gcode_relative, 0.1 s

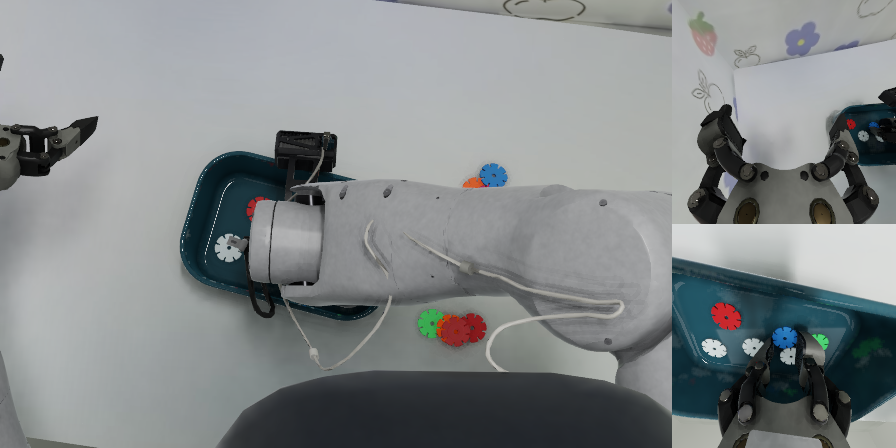R 363 62 17, 20 0 -98, 0 -100 0, 30. L 458 347 219, 79 -21 -57, -27 -96 -2, 121. Camera 187 30 1020, 19 1 -98, 5 -100 0

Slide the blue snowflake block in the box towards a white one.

T1 G91 G1 X0.5 Y0.0 Z0.3 A0.0 B-0.5 C0.0 S44.7
